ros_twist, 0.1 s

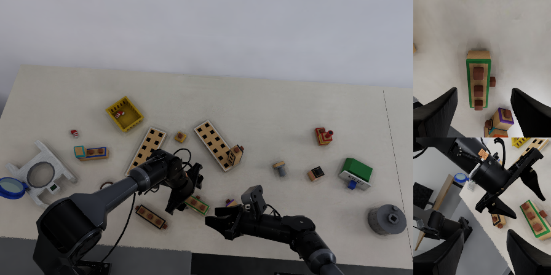R 179 -57 176, 17 91 -38, 50 -41 -76, 55. L 251 19 66, -12 -23 -97, 88 -47 1, 66. Camera 71 -36 966, 39 2 -92, 6 -100 0

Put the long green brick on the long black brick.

right_twist: {linear: {x: 0.000, y: 0.000, z: 0.000}, angular: {x: 0.00, y: 0.00, z: 0.00}}
right_gripper: {position: 0.056}
left_twist: {linear: {x: 0.000, y: 0.000, z: 0.000}, angular: {x: 0.00, y: 0.00, z: 0.00}}
left_gripper: {position: 0.067}
